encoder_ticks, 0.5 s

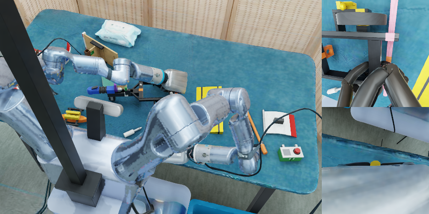R joints 55 -102 -60 -66 -98 98 -54, 182 -167 37, 27 12 -96, -30 95 4, 15, tips -5 100 108, -24 112 138, -25 80 84, -39 82 69, -57 80 62. L joints -76 -119 -53 -51 -33 20 190, 451 -104 57, -5 19 -98, 31 -93 -20, 20, tips 25 94 112, 55 112 138, 46 80 85, 53 84 62, 67 80 48. Camera -353 -277 1058, 57 15 -80, 27 -96 1
2670,885,1366,1298,935,3164,1436,15,-5,100,108,-24,112,138,-25,80,84,-39,82,69,-57,80,62,1184,693,1441,1466,1677,2270,4214,20,25,94,112,55,112,138,46,80,85,53,84,62,67,80,48

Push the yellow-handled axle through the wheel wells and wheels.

2687,884,1375,1317,944,3160,1470,0,-5,100,108,-24,112,138,-25,80,84,-39,82,69,-57,80,62,1184,694,1441,1466,1677,2271,4214,0,25,94,112,55,111,138,46,80,85,53,84,62,67,80,48
